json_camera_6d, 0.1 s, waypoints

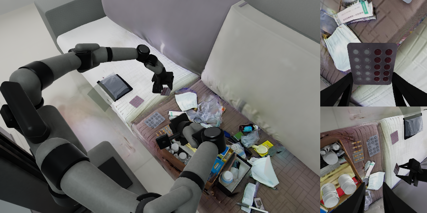R 52 84 851, -37 4 93, -42 -90 -12, 22. L 36 -100 1179, 29 61 74, -92 -5 40, 51. Camera 1042, 0 -55 -83
{"right": {"position": [0.052, 0.084, 0.851], "rotation": [-0.832, 0.434, -0.345, -0.417, -0.900, -0.125], "gripper": 0.022}, "left": {"position": [0.036, -0.100, 1.179], "rotation": [-0.280, 0.790, -0.545, -0.916, -0.051, 0.397], "gripper": 0.051}}

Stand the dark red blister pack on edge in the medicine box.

{"right": {"position": [0.052, 0.084, 0.851], "rotation": [-0.827, 0.443, -0.344, -0.429, -0.895, -0.122], "gripper": 0.024}, "left": {"position": [0.072, -0.075, 1.106], "rotation": [-0.264, 0.721, -0.641, -0.879, 0.095, 0.468], "gripper": 0.047}}
